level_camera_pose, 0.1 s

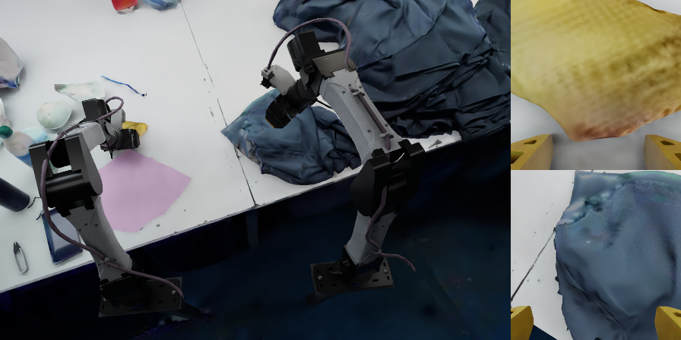R 61 653 524, -36 89 28, 63 1 78, 70. L -451 876 575, -6 89 46, 99 -1 14, 51. Camera 890, -1 88 47, 100 1 0
R515663381464589528563501578070 L387719394494589546599499514051

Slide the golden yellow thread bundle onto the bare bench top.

R510669385464591522554501584070 L388710385494588547599499515057
